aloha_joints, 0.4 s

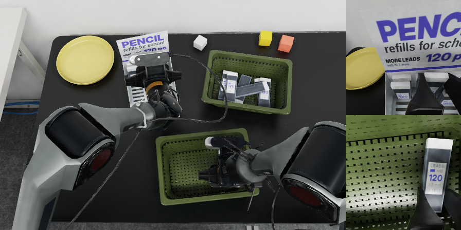R joints 53 116 -37 -42 15 96, 193 -110 16, 17 -1 -99, -5 -100 1, 32. L joints -41 131 -73 -78 -49 44, 484 78 130, 88 18 -43, 15 -98 -10, 31. Camera -3 0 847, 42 2 -91, -2 -100 -4
[-0.719, 2.285, -1.280, -1.353, -0.862, 0.766, 0.31, 0.930, 2.018, -0.650, -0.739, 0.256, 1.674, 0.32]

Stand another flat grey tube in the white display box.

[-0.688, 2.266, -1.221, -1.257, -0.818, 0.600, 0.22, 0.923, 1.910, -0.665, -0.547, 0.359, 1.467, 0.22]
